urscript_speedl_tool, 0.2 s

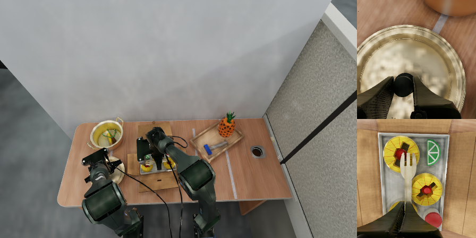R -95 917 400, -3 100 2, -14 -2 99, 0. L -346 957 349, -22 92 32, 83 1 55, 23. Camera 1001, 0 83 56, 100 0 0

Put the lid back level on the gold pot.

speedl(in_tool([-0.147, -0.001, 0.009, 0.04, 0.20, 0.15]), a=5) # right
rq_move(255) # right
speedl(in_tool([0.051, -0.003, -0.120, 0.00, 0.00, 0.00]), a=5) # left
rq_move(238) # left
